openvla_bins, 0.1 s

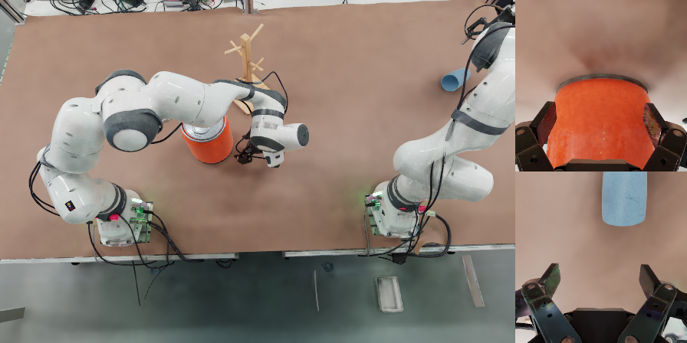R 837 -470 1147, -34 43 83, 49 84 -23, 84. L -73 -97 1164, -61 4 79, -33 90 -30, 83. Camera 1137, -2 -32 -95

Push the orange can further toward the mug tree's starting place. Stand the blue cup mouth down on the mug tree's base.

138 127 133 129 129 126 255 128 128 128 128 128 128 254
